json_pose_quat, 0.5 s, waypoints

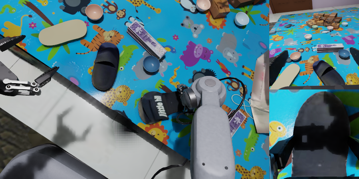R 622 -227 236, 12 -12 -99, -67 -74 1, 87. L 418 212 551, 95 -14 -28, -15 -99 -1, 100. Camera 367 -6 931, 25 -2 -97, 54 -83 16
{"right": {"position": [0.622, -0.227, 0.236], "rotation": [0.034, 0.930, -0.358, 0.079], "gripper": 0.087}, "left": {"position": [0.418, 0.212, 0.551], "rotation": [0.040, 0.798, -0.066, 0.598], "gripper": 0.100}}

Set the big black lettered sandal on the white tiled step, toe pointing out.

{"right": {"position": [0.608, -0.227, 0.303], "rotation": [0.035, 0.929, -0.361, 0.077], "gripper": 0.046}}
